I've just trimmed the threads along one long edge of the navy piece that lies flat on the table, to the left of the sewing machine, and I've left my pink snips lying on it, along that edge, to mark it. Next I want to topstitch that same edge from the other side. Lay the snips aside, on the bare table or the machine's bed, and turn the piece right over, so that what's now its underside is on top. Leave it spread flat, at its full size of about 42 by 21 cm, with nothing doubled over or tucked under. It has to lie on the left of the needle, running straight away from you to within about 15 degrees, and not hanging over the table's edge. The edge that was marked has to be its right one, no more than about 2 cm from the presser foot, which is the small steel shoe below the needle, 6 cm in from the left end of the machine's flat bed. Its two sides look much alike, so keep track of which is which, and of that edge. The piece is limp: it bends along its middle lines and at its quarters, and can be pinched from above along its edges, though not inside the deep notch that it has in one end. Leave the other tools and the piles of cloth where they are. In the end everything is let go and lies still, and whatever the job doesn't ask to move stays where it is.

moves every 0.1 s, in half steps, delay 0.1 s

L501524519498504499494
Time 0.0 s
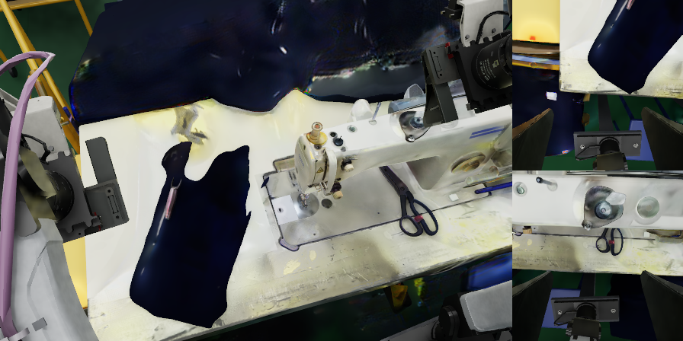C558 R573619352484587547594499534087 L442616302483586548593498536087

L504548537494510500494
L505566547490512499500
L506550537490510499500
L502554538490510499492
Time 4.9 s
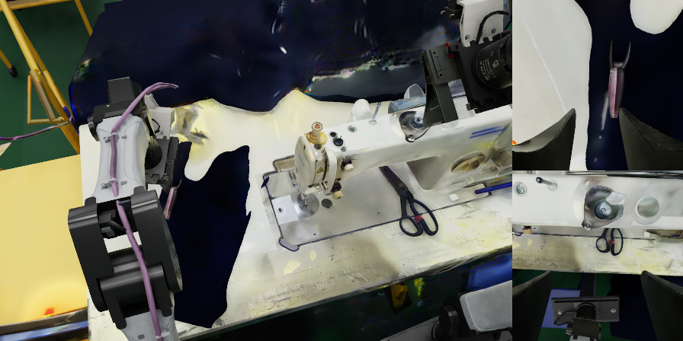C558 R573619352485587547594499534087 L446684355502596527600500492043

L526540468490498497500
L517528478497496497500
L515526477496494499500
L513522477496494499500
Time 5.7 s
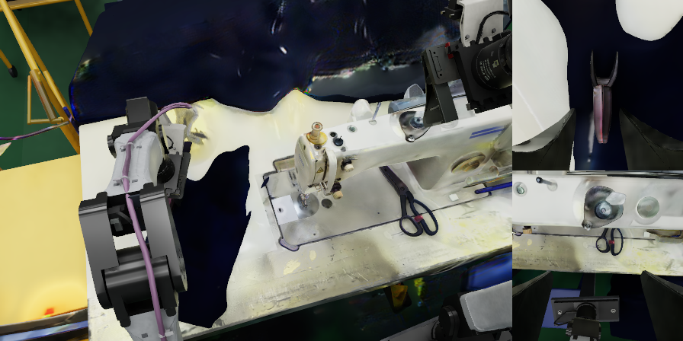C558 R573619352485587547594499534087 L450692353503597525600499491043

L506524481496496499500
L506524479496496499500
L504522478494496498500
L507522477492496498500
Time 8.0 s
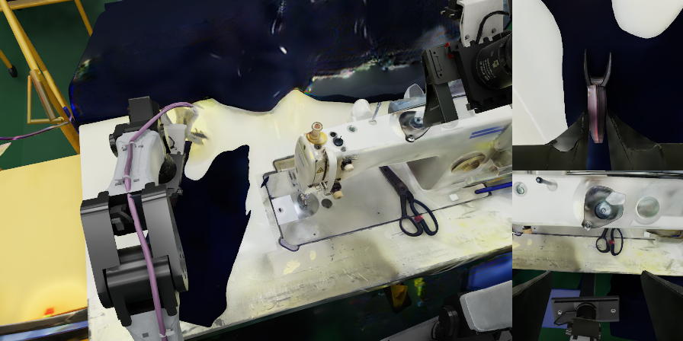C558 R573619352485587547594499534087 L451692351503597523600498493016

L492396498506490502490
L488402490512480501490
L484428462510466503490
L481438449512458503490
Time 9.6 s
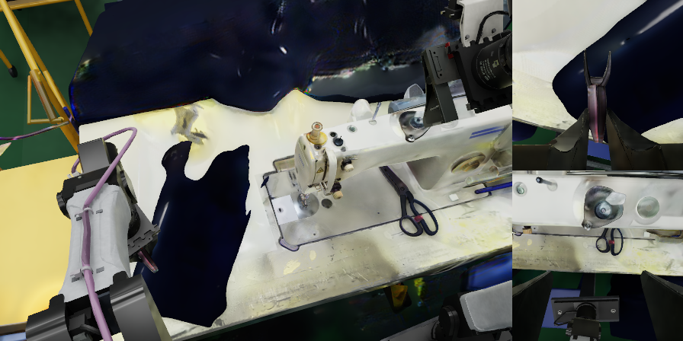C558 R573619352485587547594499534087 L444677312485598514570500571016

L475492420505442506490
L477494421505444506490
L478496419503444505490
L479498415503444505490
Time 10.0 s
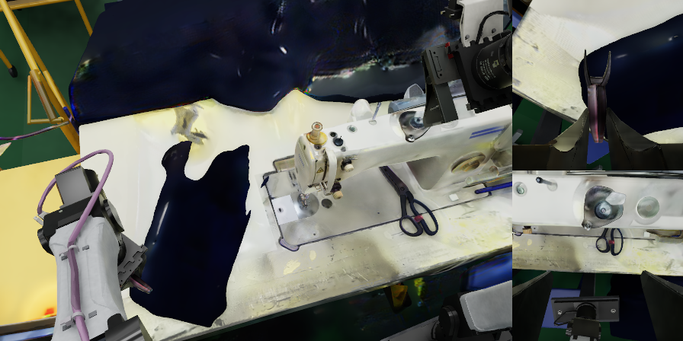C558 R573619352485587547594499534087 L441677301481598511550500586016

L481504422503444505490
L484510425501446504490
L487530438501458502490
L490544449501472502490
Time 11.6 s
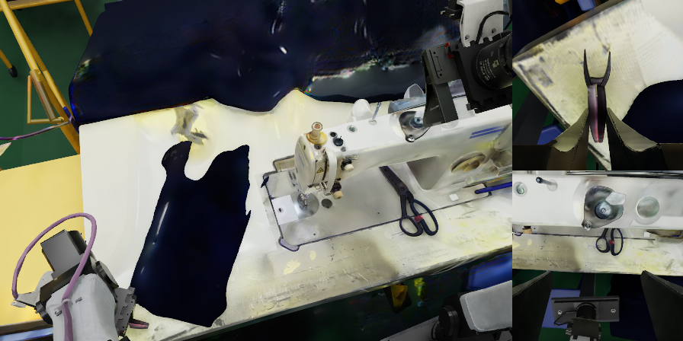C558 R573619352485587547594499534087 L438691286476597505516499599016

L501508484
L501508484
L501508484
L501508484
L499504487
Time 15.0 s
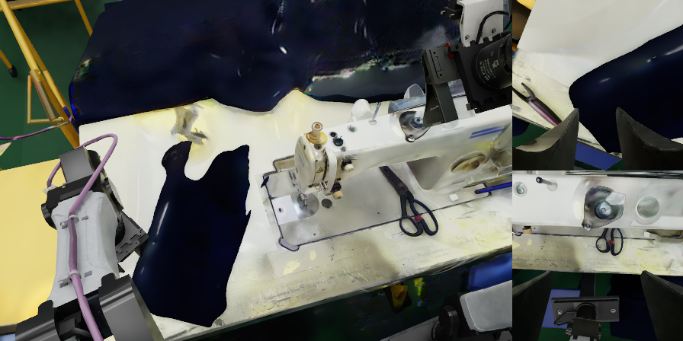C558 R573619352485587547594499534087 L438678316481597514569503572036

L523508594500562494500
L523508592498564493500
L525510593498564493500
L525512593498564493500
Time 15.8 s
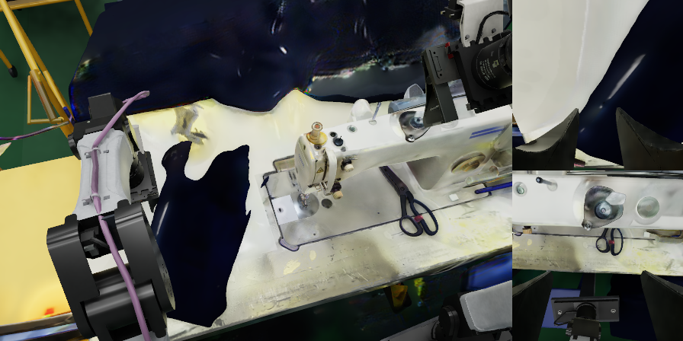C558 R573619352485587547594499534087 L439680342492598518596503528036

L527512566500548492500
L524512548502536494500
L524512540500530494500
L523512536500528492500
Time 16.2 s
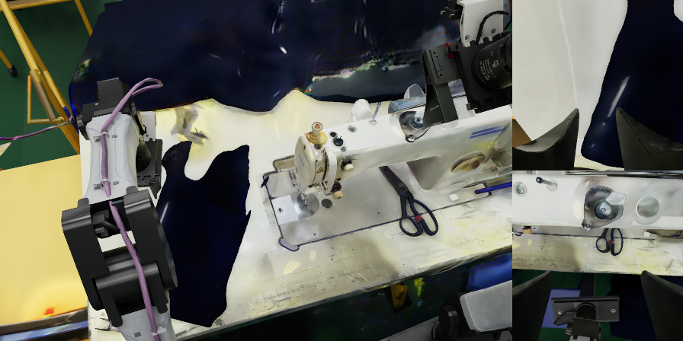C558 R573619352485587547594499534087 L440681350496598519600503509036

L524514540500526492500
L525516534500524492500
L526518532500522492500
L527516531498522491500
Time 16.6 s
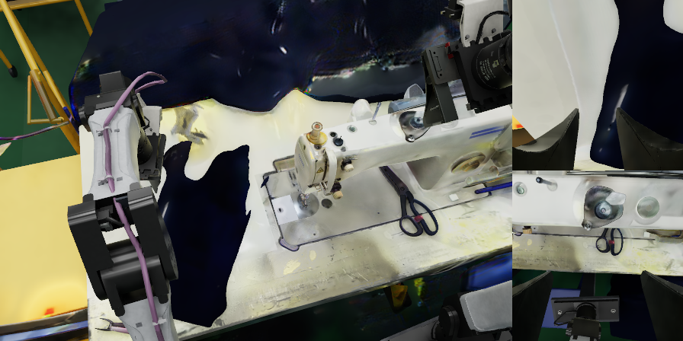C558 R573619352485587547594499534087 L440681355498598519600503499036

L527516531498522491500
L527516531500520492500
L526516524500516492500
L526514518500512492500
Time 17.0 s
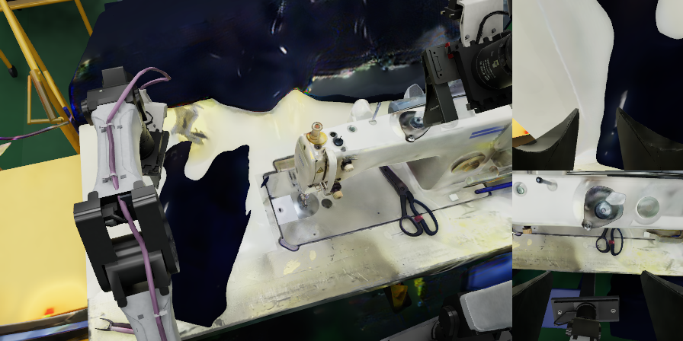C558 R573619352485587547594499534087 L440681357499598519600502493036

L523514513500510492500
L524516511500508492500
L524516511498508491500
L524516511498508491500
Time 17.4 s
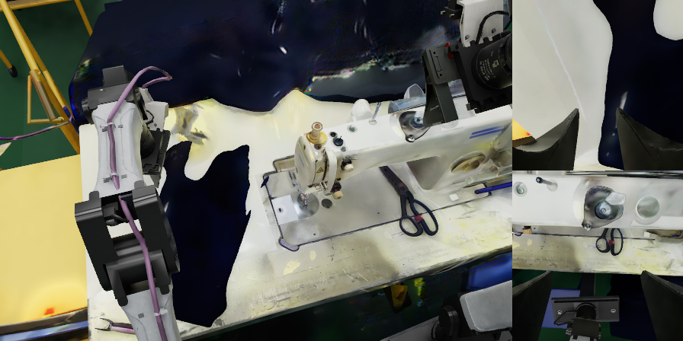C558 R573619352485587547594499534087 L440681358500598519600502492036

L522514510500506494500
L515508506
L507502504
hold
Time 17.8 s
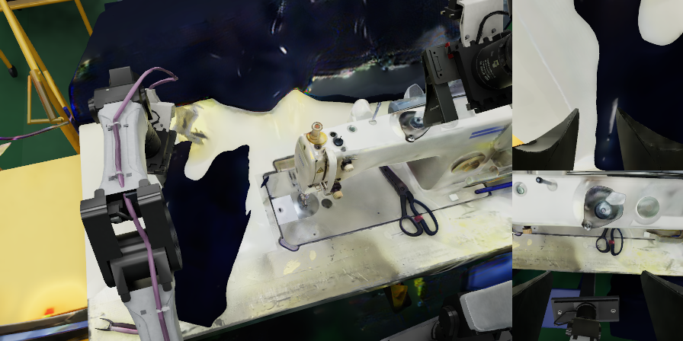C558 R573619352485587547594499534087 L443683359503598519599499489036

hold
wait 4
L499516504498500501500
L498530506496502501500
L500540506493502502500
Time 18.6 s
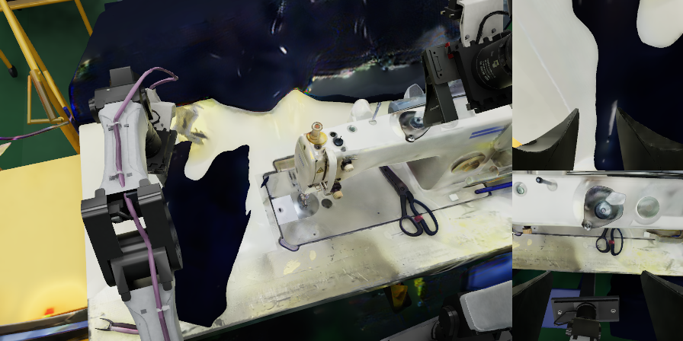C558 R573619352485587547594499534087 L443685360504598518599498489036

L501538504493502502500
L501524504
L499514504
L497512503
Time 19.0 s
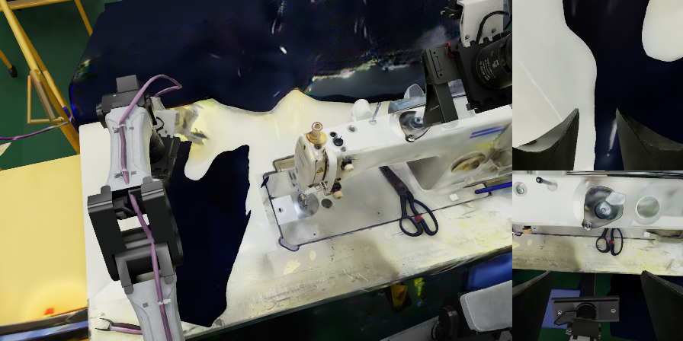C558 R573619352485587547594499534087 L444690360505599515599497488036

L496516501
L498522493
L499528487493500502500
L501528484491500502500
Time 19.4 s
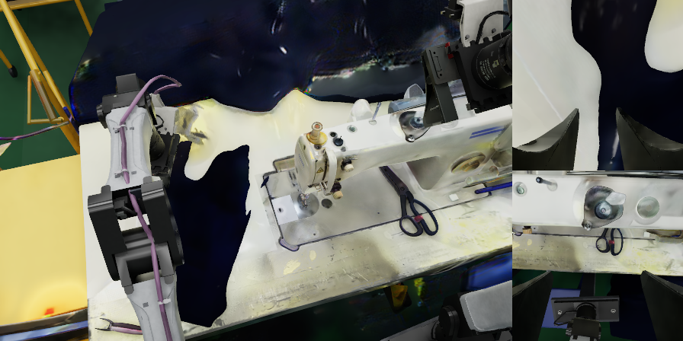C558 R573619352485587547594499534087 L443691363504598519599498488036

L502524484491500502500
L501520484493500502500
L501518484493500502500
L501516482491500502500
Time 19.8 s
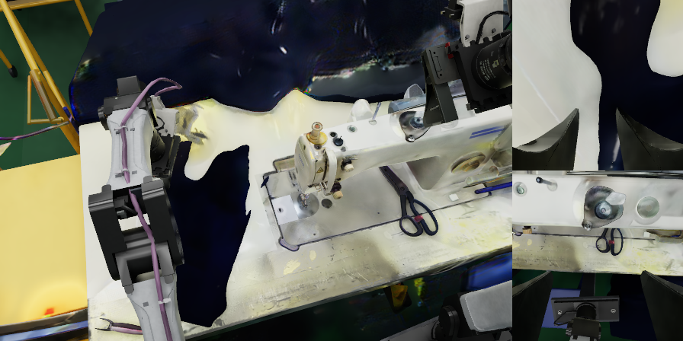C558 R573619352485587547594499534087 L443692363504598519599498488036

L501512482491500502500
L502512484493500502500
L502512486494500500500
L502508486
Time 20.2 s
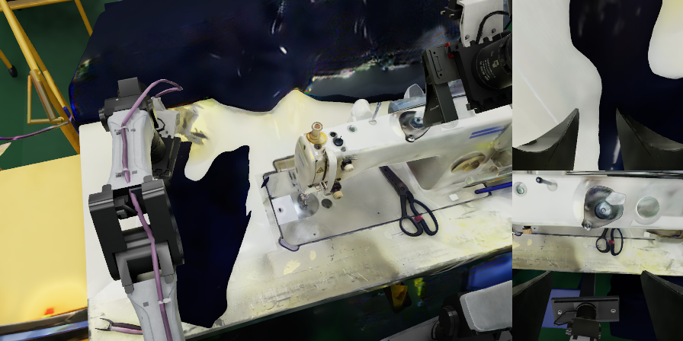C558 R573619352485587547594499534087 L444693362504598518599498488036

L501506488
L501506488
L501506490
L500506492496500501464
L501506490496500501464
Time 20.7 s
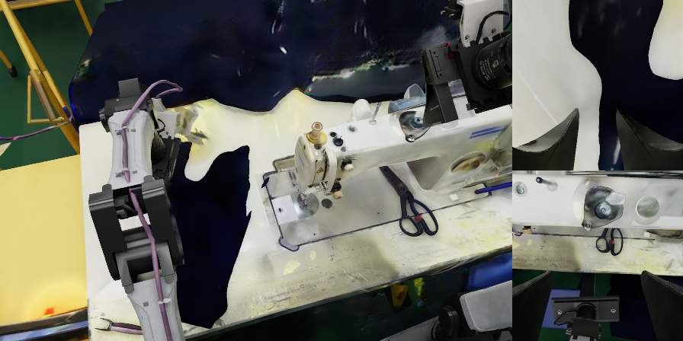C558 R573619352485587547594499534087 L445693362505598517599498487018

L496506493497498503483
L497508495498498499491
L497506495498498499492
L499504498498498499492
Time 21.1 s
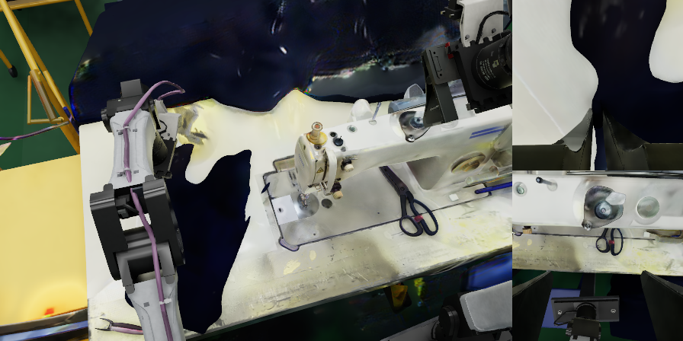C558 R573619352485587547594499534087 L444693361503599516599499487009

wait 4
R471502494501488496493 L488492499500488500492
R442504485502476492493 L474482495500476500492
R432506483500472492500 L472476496502472501492
R432508483501472490492 L464478496504464501492
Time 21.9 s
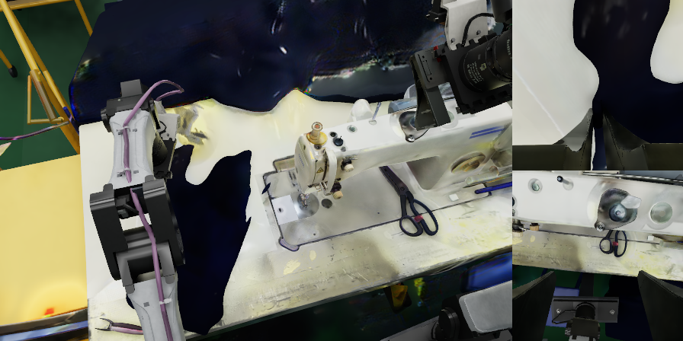C558 R567619351482587545591497542081 L444693360503599514600498492009

R430508484503472488492 L456480496505458504492
R433510487501474490495 L456480496505460504492
R432512489501474488492 L455480489503458505492
R428512490501474488492 L456480487503456505492
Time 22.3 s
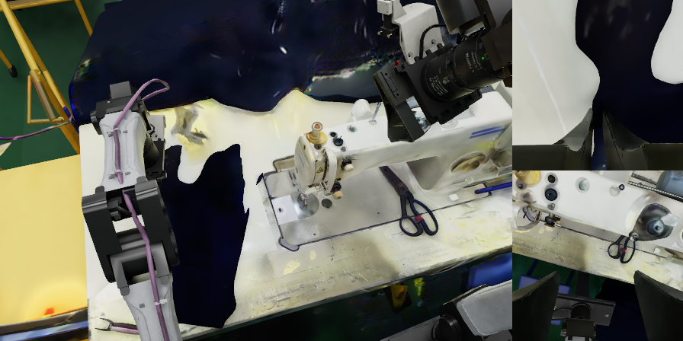C558 R553620347478588541580493559070 L440693358502599514599497510009

R432506489503476490495 L458480486505458506492
R430500490507474491492 L459478482505456506492
R424496491507472491492 L457476477504454507492
R430496490507474491495 L455476475502456509492
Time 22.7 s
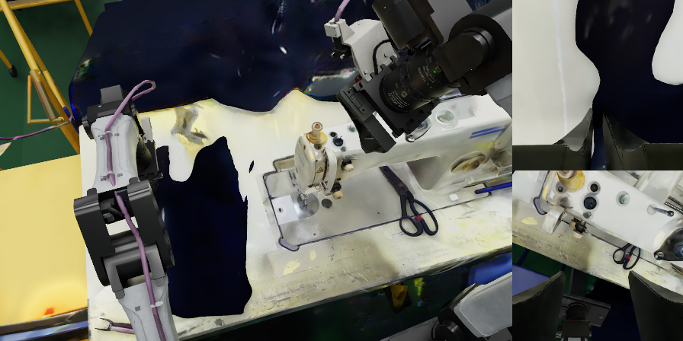C558 R540622344475589537568489572059 L438694356501599514596496528009

R430506490507472490492 L456476473502454509492
R429510486505468489492 L456476471502452509492
R437508488507470490500 L460476472502458509492
R437518488503472490500 L461476470502456509492
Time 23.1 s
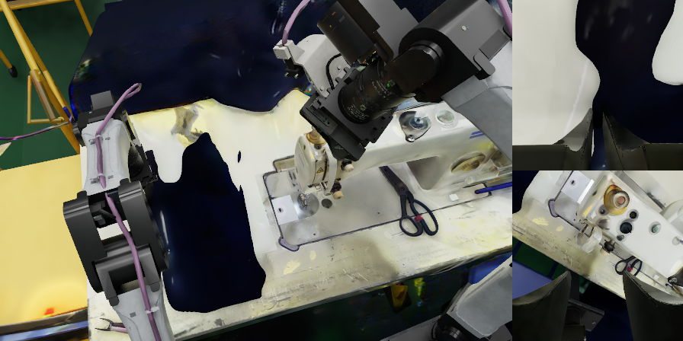C558 R530624341474591534556486581051 L436694352498599512590496544009

R435528488501472490500 L464476467504452509492
R443526490500476492500 L467476470504458509492
R446536486498476491493 L470476466502456509492
R446544485498476493493 L473476465502454509492
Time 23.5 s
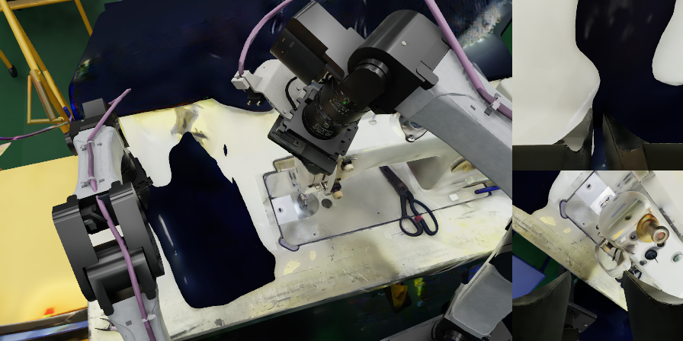C558 R520630338476593528544484589050 L434693347495599511580497560009

R456542485496478493500 L476476468502458509492
R459560478491478489500 L478476467502456509492
R455570477489476488500 L481476465504454509492
R459562476491478489500 L480476469504458509492
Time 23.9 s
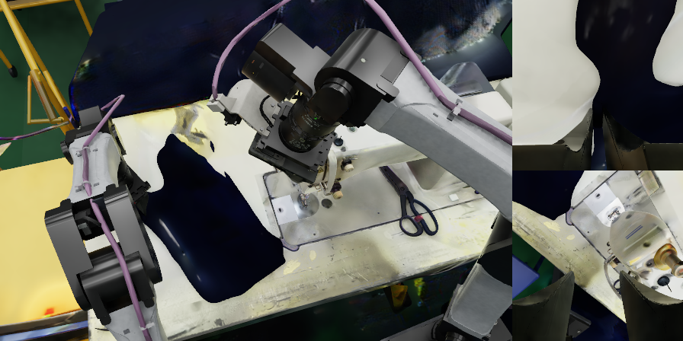C558 R513636337476594525534484593045 L434693342492599509567499574009

R460566474489476488495 L483476466504456507492
R456570473488474490495 L487476467504454507492
R462564474488476492500 L488474469502458507492
R465574475486474490500 L490476470504456507492
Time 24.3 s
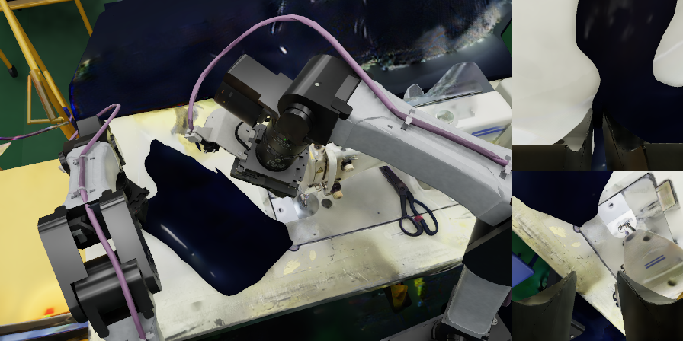C558 R507646334479596519523486596040 L435693337490599506552501585009

R467578478486474490500 L495476467504452507492
R473568480488478490500 L494476471504458507492
R476576481489476488500 L495476474506456508492
R477582485488476490500 L499478473506452508492
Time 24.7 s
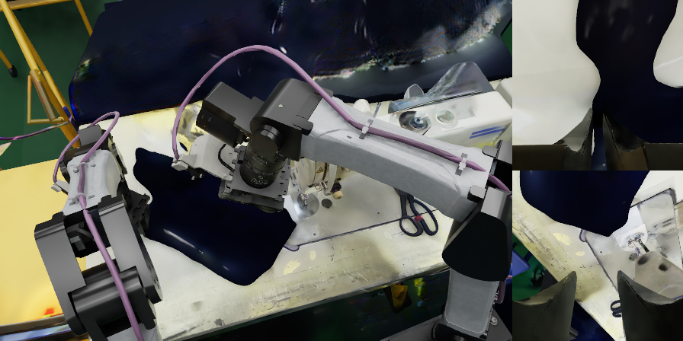C558 R502656333482597513513489599040 L437693332488599502535502594009

R484570485490480491500 L498478477506460508492
R488574484488478490500 L500480479506458508492
R485568485490478491500 L503482482506460508492
R485568487490478491500 L506482481504462507492
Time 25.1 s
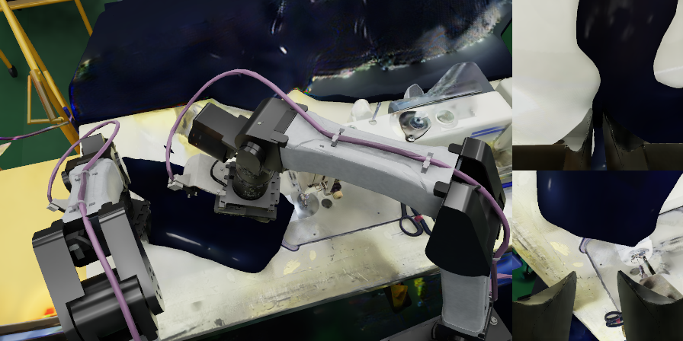C558 R500666333485598509504492600040 L440693327487599499517503598009

R492554485490484493500 L501482490506472508492
R492546485491486495500 L500484492506476508492
R491540487491486495500 L502484492505478506492
R491542487491488495500 L503484490505478506492
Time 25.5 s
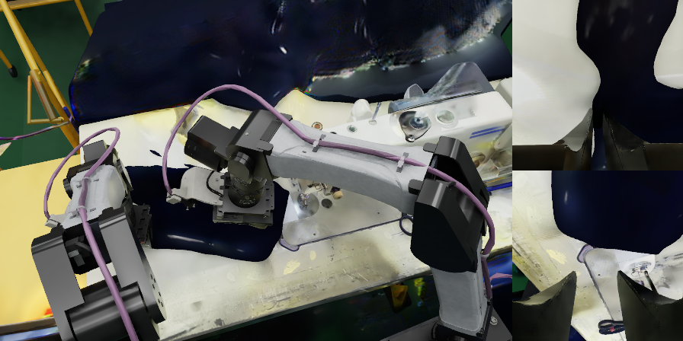C558 R499673333488599506498494600040 L441694325486599497503503600009

R492542485491488495500 L502484494505480506492
R491536487493490496500 L502484494504484507492
R494534486493490496500 L501484496504486507492
R494534486493490496500 L504484495504488507492
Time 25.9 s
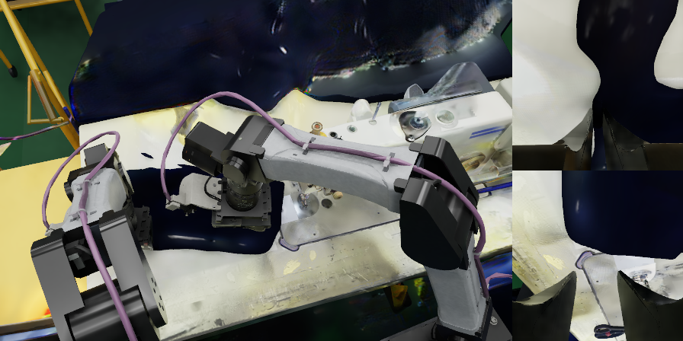C558 R498677333489599504494496600040 L442694323486599496494503600009

R494534486493490496500 L504486495505488506492
R494530484493490496500 L503486497505490506492
R496526484492492498500 L501486498503494505492
R496520484494494498500 L500486500503496505492
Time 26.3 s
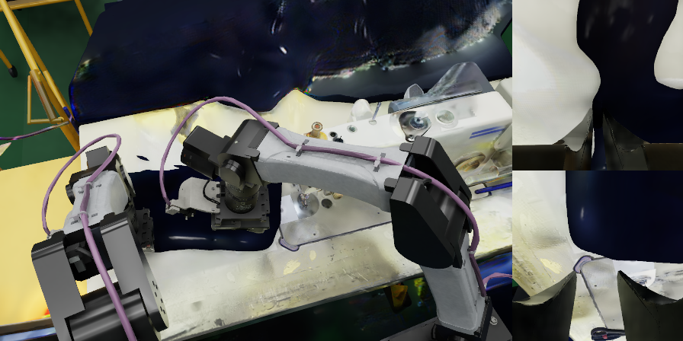C558 R498680333491600503492497600040 L443694322486599495489503599009

R496518484494494498500 L499486502505496506492
R496516484494496498500 L499486504505498506492
R496516484494496498500 L499484502505498506492
R498514487494496498500 L498486501503498505492
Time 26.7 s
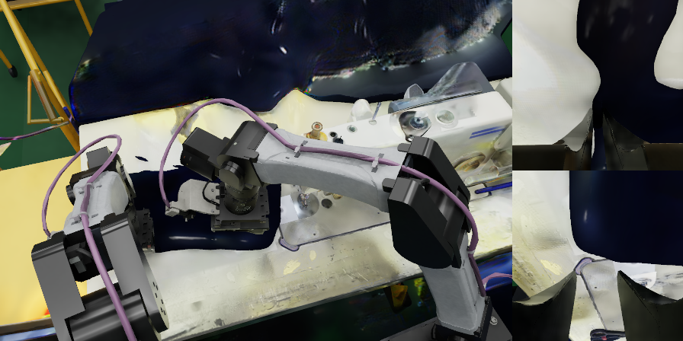C558 R497681333491600502491497600040 L443694322486599495488503599009

R500510492 L497486503
R499504496 L494488505
L494490505
L494490505
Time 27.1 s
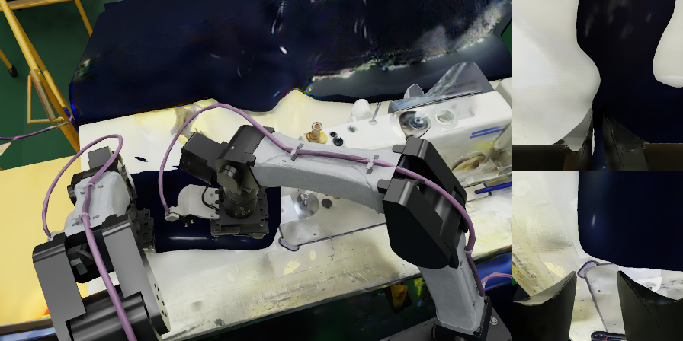C558 R497682331491600500489500599040 L443693322485599495487503599009

L497492503
L497494503
L497494503
L497496503
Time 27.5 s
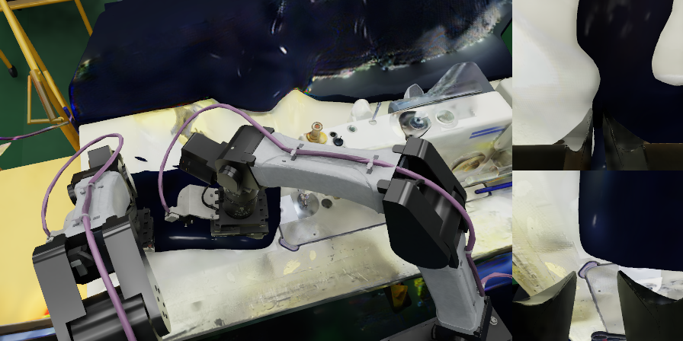C558 R497682331491600499489500599040 L443693322484599496487502599009

L497496503
L497496503
L497496503
L499496504
L499498504
L499498504
L499498504
hold
L499498504
L499498504
L499498504
R496518491500506500500 L499498504
R494534484500510500500 L499498504
R500544477499512498500
R504540478499514496500
R506526487499512496500
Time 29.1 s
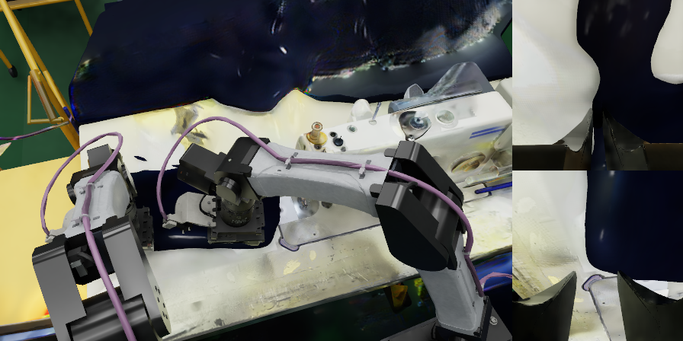C558 R495688328490599500492499600040 L443692322484599496487502599009

R506520493501510498500
R505518497501508498500
R507520498501508496500
R505518497501506496500
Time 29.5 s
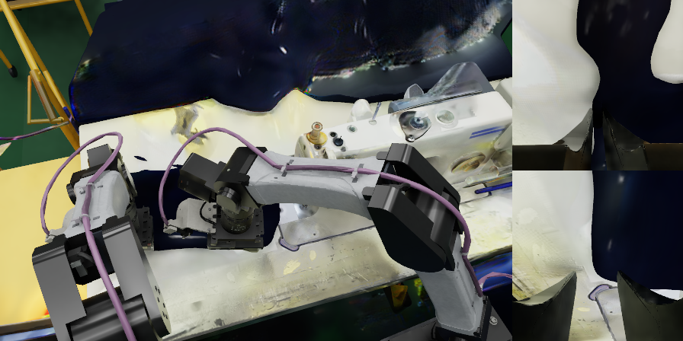C558 R495691327490599500494500600040 L443692322484599496487501599009

R507520498501506496500
R507520498501506496500
R506516500501506498500
R508510500
